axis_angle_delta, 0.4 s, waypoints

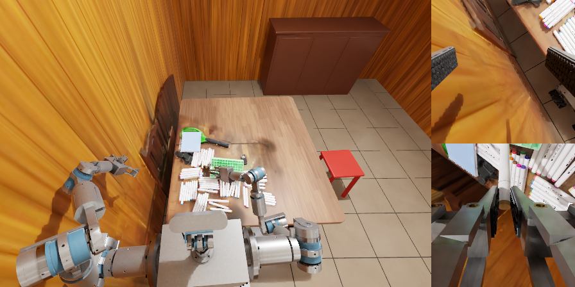R 516 -50 238, 55 48 -68, -75 -8 -66, 13. L 456 370 459, 56 -2 -83, -51 -79 -32, 93. Camera -125 -38 1325, 62 -4 -78, -7 -100 -1

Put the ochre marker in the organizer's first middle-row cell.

right position: 2.2 -0.5 -3.5; rotation: -0.88 -0.39 0.26 0.2; gripper: 0.0
left position: -0.1 -0.1 -0.2
